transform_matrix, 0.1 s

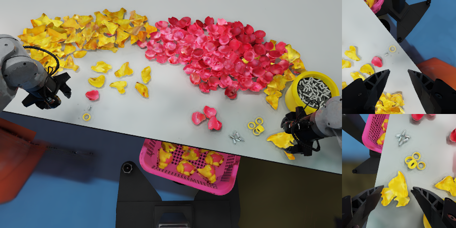R 316 -371 58, -1 21 -98, 100 0 -1, 70. L 418 375 116, 0 0 -100, -64 77 0, 43. Camera 129 1 853, 32 1 -95, 1 -100 -1
right matrix: -0.003 1.000 -0.006 0.316 0.977 0.004 0.213 -0.371 0.213 -0.005 -0.977 0.058; gripper: 0.070
left matrix: -0.768 -0.640 -0.004 0.418 -0.640 0.768 0.000 0.375 0.003 0.003 -1.000 0.116; gripper: 0.043

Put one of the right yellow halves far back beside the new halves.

right matrix: -0.007 1.000 -0.003 0.317 0.977 0.007 0.213 -0.371 0.213 -0.002 -0.977 0.059
left matrix: -0.763 -0.646 -0.002 0.400 -0.646 0.763 0.005 0.425 -0.002 0.005 -1.000 0.125
